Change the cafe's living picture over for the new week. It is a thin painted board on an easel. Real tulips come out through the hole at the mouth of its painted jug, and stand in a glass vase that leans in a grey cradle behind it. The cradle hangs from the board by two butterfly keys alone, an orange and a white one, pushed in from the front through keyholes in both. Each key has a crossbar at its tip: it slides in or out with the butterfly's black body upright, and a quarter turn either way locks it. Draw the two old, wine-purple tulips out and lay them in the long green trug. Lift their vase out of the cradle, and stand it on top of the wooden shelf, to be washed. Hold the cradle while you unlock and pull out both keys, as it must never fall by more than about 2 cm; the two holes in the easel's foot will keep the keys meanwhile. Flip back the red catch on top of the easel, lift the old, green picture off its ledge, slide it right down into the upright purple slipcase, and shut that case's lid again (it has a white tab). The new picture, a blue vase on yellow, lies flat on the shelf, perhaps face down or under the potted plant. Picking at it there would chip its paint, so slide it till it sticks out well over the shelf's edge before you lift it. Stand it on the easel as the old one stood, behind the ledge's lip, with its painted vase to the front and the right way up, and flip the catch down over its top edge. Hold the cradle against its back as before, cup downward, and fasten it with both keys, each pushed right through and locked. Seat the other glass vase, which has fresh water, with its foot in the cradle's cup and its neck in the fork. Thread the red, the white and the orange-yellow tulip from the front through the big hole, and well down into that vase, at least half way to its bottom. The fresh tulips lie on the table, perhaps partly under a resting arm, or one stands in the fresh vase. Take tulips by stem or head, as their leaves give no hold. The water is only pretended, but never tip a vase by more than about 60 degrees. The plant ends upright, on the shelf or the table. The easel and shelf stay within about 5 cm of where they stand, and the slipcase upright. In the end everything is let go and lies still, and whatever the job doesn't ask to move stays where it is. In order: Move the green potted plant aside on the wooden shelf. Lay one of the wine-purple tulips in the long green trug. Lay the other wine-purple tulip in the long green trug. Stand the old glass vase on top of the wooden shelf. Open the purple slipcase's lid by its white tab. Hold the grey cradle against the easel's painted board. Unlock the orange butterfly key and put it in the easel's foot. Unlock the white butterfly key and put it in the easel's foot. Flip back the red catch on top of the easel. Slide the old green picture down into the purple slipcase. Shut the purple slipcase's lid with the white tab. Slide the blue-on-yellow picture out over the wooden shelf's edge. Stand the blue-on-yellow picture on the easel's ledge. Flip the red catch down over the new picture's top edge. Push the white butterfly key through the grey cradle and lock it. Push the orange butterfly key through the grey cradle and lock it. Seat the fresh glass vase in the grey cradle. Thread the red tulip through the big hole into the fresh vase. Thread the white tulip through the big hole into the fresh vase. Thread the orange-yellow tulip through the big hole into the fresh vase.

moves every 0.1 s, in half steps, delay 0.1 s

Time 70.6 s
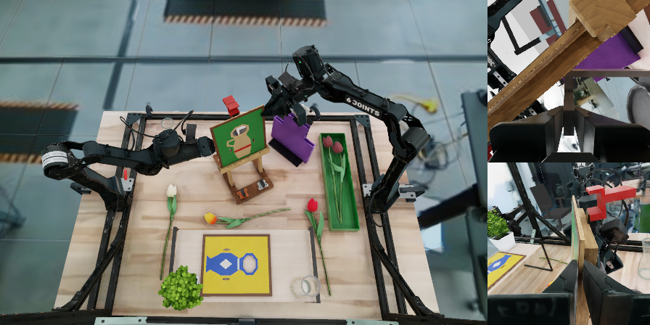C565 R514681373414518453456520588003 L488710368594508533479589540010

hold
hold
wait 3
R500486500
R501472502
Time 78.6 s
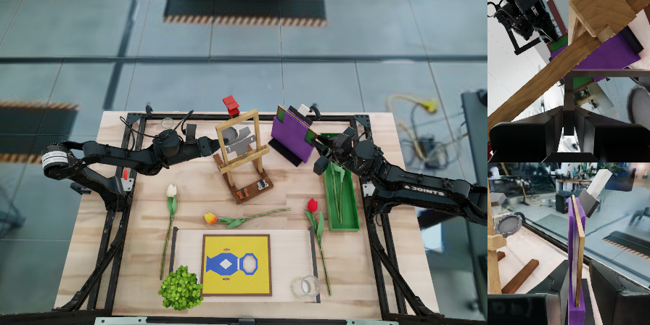C565 R560715372430517569570498572017 L488710368594508533479589540010

R514498485
R528496470
R531496477494502498482
R527488491492504498482
R527470524484514490492
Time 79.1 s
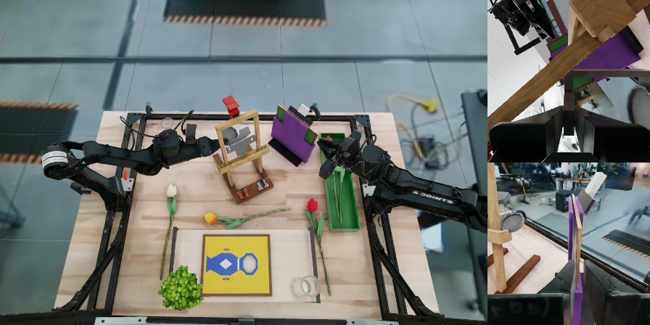C565 R565714368430519569570498571003 L488710368594508533479589540010

R531460549478522480500
R512458573475522477500
R489472584474516475500
R464472582478510482500
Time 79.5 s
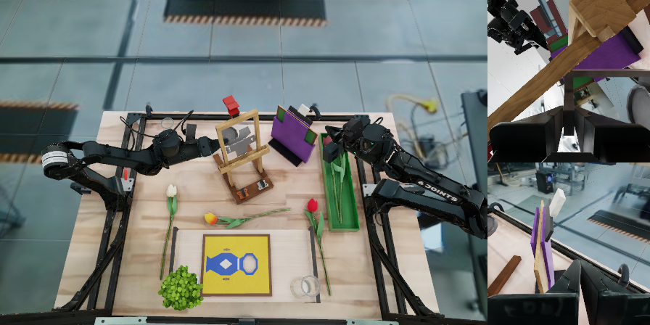C565 R568705379443536574579499562000 L488710368594508533479589540010

R452472574483504487500
R454480550489502493500
R459490531492500498500
R463510515
